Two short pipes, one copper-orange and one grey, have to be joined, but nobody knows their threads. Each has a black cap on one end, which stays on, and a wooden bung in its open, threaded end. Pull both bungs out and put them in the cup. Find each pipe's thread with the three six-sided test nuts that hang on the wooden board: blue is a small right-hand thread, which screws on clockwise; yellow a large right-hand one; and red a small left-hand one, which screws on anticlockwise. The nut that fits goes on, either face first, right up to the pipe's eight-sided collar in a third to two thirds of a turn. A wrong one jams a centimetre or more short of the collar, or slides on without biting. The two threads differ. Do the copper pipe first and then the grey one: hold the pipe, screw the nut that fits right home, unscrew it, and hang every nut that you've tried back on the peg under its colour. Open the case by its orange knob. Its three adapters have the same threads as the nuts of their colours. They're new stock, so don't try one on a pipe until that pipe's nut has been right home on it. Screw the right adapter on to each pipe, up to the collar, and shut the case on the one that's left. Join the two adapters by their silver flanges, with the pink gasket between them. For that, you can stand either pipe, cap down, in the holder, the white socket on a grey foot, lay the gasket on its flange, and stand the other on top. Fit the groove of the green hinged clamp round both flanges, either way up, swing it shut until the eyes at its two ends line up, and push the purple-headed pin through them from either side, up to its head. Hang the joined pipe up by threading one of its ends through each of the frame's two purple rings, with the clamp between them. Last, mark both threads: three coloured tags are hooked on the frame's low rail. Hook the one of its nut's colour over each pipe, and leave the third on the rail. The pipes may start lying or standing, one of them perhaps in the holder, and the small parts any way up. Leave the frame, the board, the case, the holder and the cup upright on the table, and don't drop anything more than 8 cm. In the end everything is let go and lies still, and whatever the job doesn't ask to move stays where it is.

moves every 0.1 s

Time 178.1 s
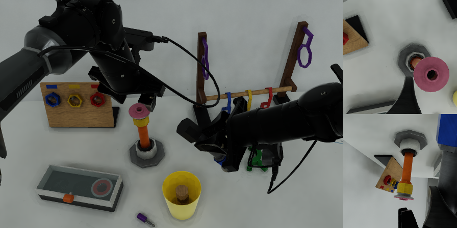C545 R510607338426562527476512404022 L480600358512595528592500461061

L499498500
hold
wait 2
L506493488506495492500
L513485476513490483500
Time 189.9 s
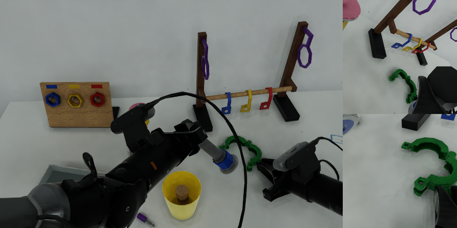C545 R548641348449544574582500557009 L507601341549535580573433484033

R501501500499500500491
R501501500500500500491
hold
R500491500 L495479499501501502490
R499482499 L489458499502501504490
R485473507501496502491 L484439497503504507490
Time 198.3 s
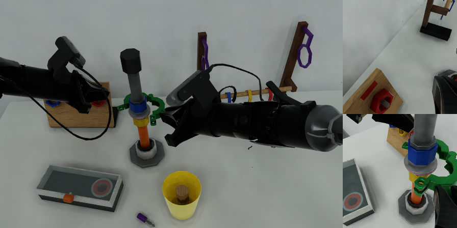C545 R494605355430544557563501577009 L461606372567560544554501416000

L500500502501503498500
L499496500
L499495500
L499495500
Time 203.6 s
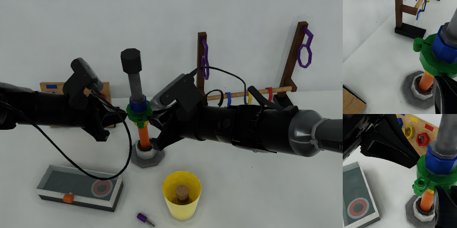C545 R488605353431544557564499577010 L473607356568559543553501415000

L508498494
L508498494
L508498494
L508498494
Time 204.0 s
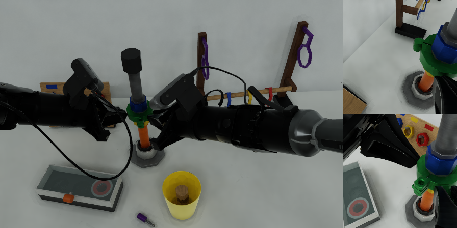C545 R488605353431544557564499577010 L473607356568559544553501415000

L508498494
L507499495
L506499496
L505499497
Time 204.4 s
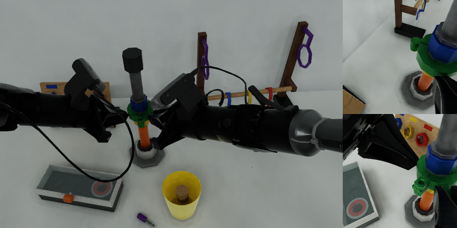C545 R488605354431544558564499577010 L473607355568559544553502415000

L504499497
R498500499 L504499498
R498500499 L503499498
R498500499 L503499499
L503499499
L503499499
L503499499
L502499499
L502499499
L502499499
L502499499
L502499499
L502499499
L495494494498500500500
L488489489496499500500
L489493480483490498514
L489501476470481497508
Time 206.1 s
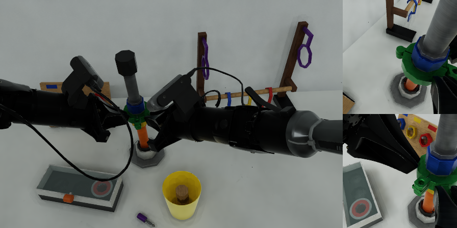C545 R486605353430544557563499578010 L475603350569561539555491417006

R505500503 L487515477461472498509
R506500503 L485523477458469499500
R505500503 L485527479459466501510
R505500503 L486529479460465503507
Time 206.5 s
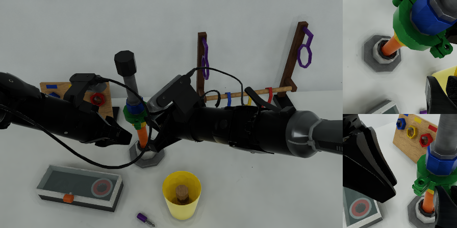C545 R486605353430544557562498578010 L476609340561575526575457449017

R504500502 L487530480461463505510
R504500502 L488531481463462507508
R503500501 L489532481465461509508
R502500501 L489533482466460510500
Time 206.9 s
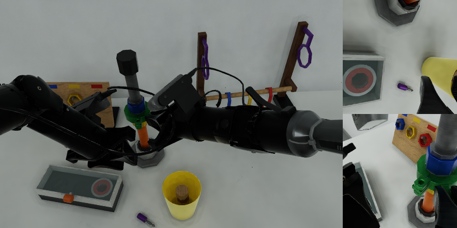C545 R486605353430544557563499578010 L477616331548587511587451502028

L491535483467459512500
L492535484469458514500
L494531487473460515500
L495527491477461515500
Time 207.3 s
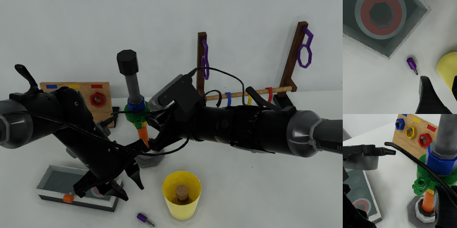C545 R487605353430544557563499578010 L479626321534594494581474552029

L496522496483467514500
L496519499488471513500
L495515502492477512500
L494513505494480510500
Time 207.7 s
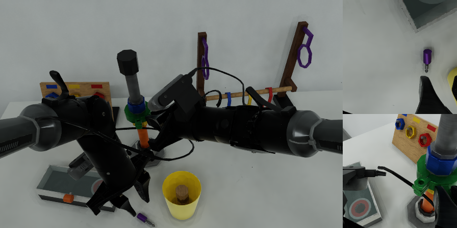C545 R487605353430544557563499578010 L481631317524596486565495576029

L492509508497487507500
L491507511500492504500
L490505513502496503500
L490505513503497502500
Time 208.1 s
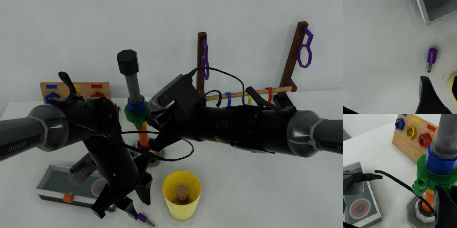C545 R487605353430544557563499578010 L481631316522596484559500580029

L490505513503498502500
L490505513503498502500
L492504512503498502500
L494502510503498501500
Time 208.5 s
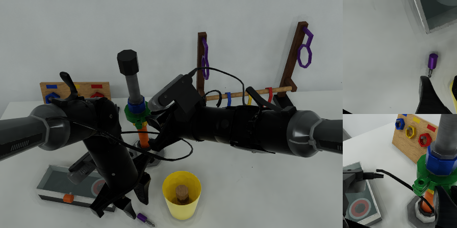C545 R487605353430544557563499578010 L480632317520597485559500580029

L496501507
L498500504
hold
hold
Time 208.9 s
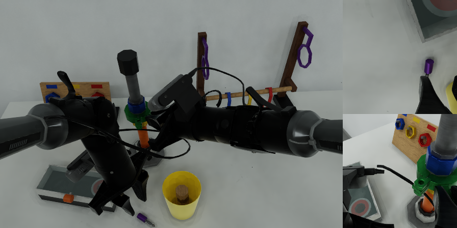C545 R487605353430544557563499578010 L479633318520597487559499581029

hold
L502508499
L503516498499499500500
L503515497
L503516494
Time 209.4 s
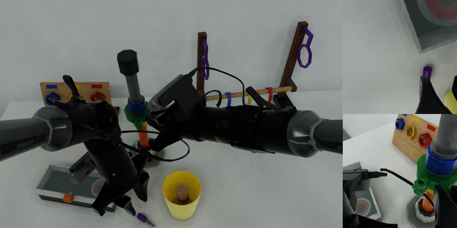C545 R487605353430544557563499578010 L479636320520597488557498582029

L503516493
L504516493
L504514492
L505512492499500499500
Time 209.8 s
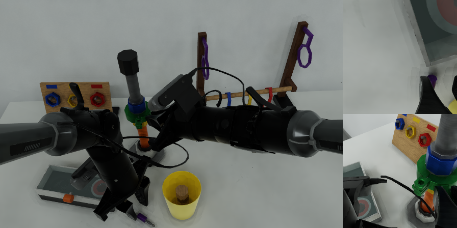C545 R487605353430544557563499578010 L479640319520597488556499583029

L505511492
L504511493
L504508493
L503505493
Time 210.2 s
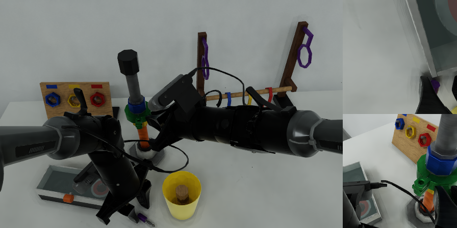C545 R487605353431544557563499578010 L480642319520597489555498583029

L503503493
L503502493
L503502492
L502504492498501500490
L502506494499501500490
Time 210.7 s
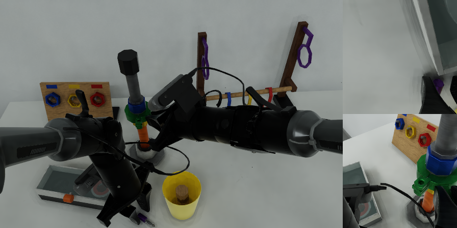C545 R487605353431544557563499578010 L480643318520597488556499583023

L501505497499500500475
L501503498499500500479
L500503498499501500490
L500504498499501500490
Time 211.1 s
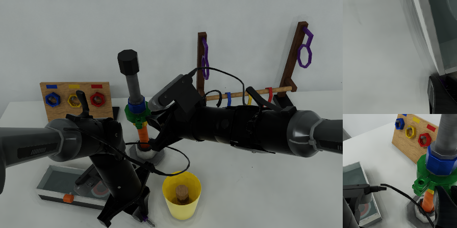C545 R487605353431544557563499578010 L480643318520597488556499583010

L500503497499501500490
L500503497
L500503498
L500503498
L500503498
L500503498
L500503498
L500503498
L500503498
L499492498
L498482498500500501490
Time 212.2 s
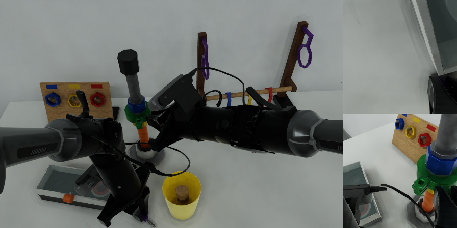C545 R487605353431544557563499578010 L480643318521597487557499582010

L491469503514507503490
L484457509527514504490
L480452518538521506490
L478455524543524506490
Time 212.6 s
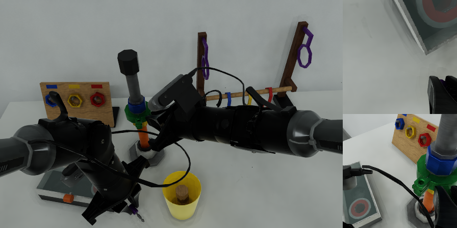C545 R487605353431544557563499578010 L475633319516598509568483571010

L481456528545525507490
L484455530546526507490
L491451531545527507490
L497449531545529507490
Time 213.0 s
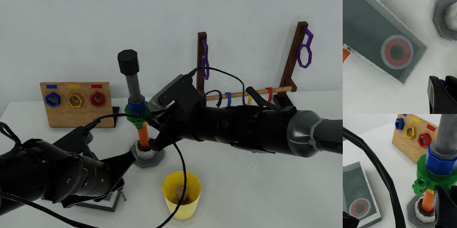C545 R487605353431544557563499578010 L470622327517586548587464534010

L504446530544529507490
L508444528544530508490
L513443525543531508490
L517442523543532508490
